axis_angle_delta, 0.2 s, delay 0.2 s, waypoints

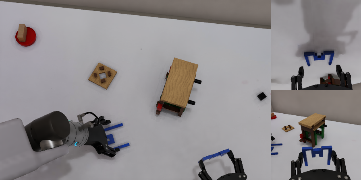R 350 -131 130, 86 47 -18, 48 -88 0, 65. L 386 135 36, 23 -44 -87, 89 46 0, 72. Camera 188 36 993, 33 5 -94, 16 -99 0

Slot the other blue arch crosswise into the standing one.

right rotation: 0.54 -0.06 -0.84 0.6; gripper: 2.5
left position: 0.3 -0.6 -1.2; rotation: -0.79 0.60 -0.08 0.2; gripper: 7.2
